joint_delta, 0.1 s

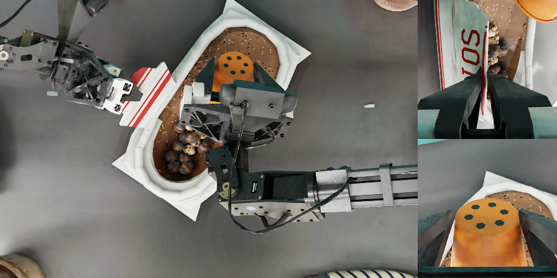R joints 8 24 5 -57 82 129, 114 -35 150, 84 -1 -54, -11 -98 -16, 57. L joints 27 -12 47 -54 32 6, 82 118 139, -14 -65 -75, -40 -65 65, 1. Camera 3 0 868, 1 0 -100, 1 -100 0

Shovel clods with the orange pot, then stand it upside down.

R512482605371467545459 L432514447667489322499
